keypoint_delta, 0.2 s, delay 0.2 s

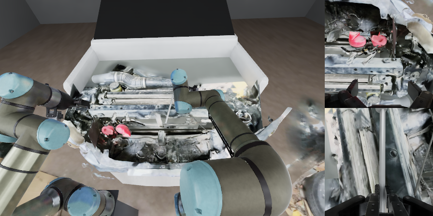R 130 653 630, 22 89 40, -22 44 -87, 12. L -427 506 449, 1 87 49, -100 1 1, 88. Camera 1217, -2 76 65, 100 3 0

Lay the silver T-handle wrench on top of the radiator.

R493478581491523453491507473
